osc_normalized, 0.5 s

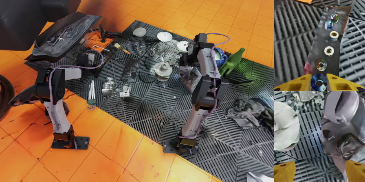R 465 -362 183, 44 0 -90, -1 -100 0, 59. L 518 267 64, 77 -7 -64, -9 -100 0, 17. Camera -173 -49 848, 54 0 -84, 3 -100 2

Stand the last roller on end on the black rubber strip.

[-0.001, 0.003, 0.001, -0.002, 0.002, 0.000, -0.27, 0.003, -0.002, -0.006, 0.000, 0.000, 0.000, 0.76]
